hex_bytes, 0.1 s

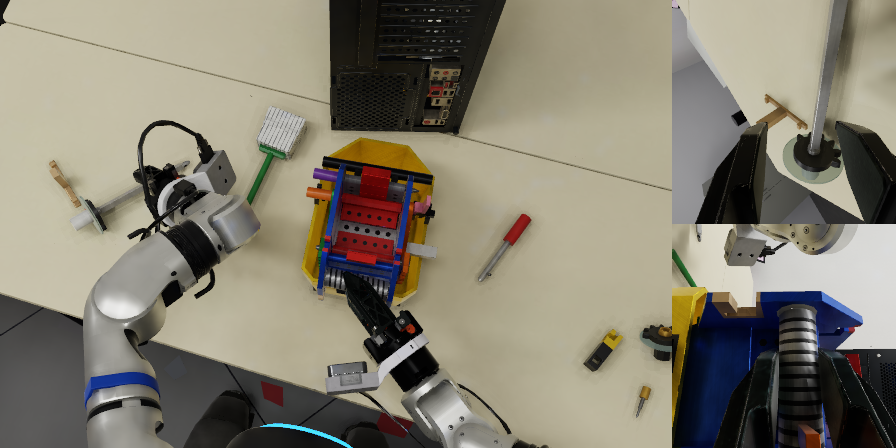R 16 774 195, -59 -2 81, 0 -100 -2, 21. L -252 880 353, -64 60 48, 29 77 -57, 40. Camera 942, 0 95 32, 100 0 0

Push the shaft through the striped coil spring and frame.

800800800800800800FFF7C17C87E87EE8BA7CC838
